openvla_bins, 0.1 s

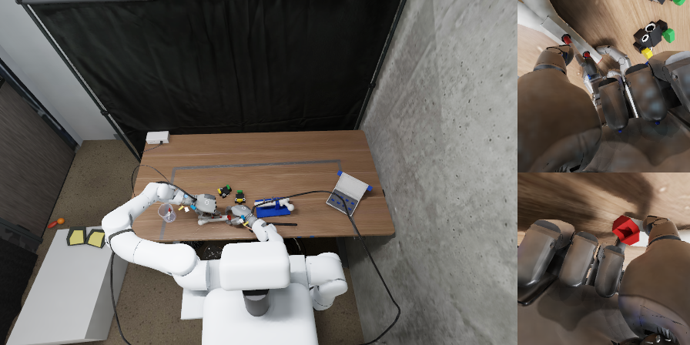R -175 250 1481, -58 48 66, 6 83 -55, 26, tips -61 -146 232, -59 -181 233, -30 -144 134, -9 -147 131, 10 -154 123. L -250 218 1422, 0 33 94, 97 -22 8, 16, tips -58 154 221, -57 179 222, -30 153 127, -9 155 123, 10 161 115. Camera 1392, -1 -54 -84

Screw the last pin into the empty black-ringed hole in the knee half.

128 128 128 128 128 128 0 128 128 128 128 128 128 128 128 128 128 128 128 128 128 128 128 128 128 127 120 117 49 128 128 128 128 128 128 128 128 128 128 128 128 128 128 128
